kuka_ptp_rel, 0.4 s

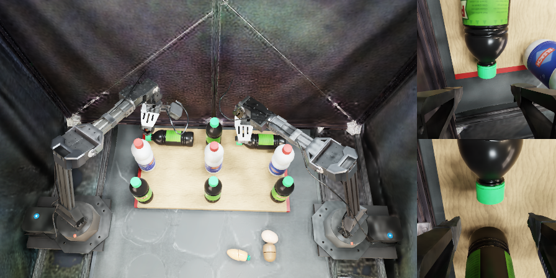R joints -42 28 -18 -1 80 138, 329 -101 116, 0 0 -100, -100 0 0, 56. L joints 57 23 -10 2 91 60, 351 248 121, -18 16 -97, -98 5 19, 55. Camera -212 6 1238, 42 1 -91, 2 -100 0

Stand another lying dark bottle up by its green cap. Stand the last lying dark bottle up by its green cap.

R: PTP_REL {A1 -0.03, A2 0.13, A3 -0.10, A4 -0.01, A5 -0.02, A6 -0.03}
R: GRIP(55.8)
L: PTP_REL {A1 -0.01, A2 0.02, A3 0.05, A4 -0.01, A5 -0.06, A6 -0.01}
L: GRIP(56.1)
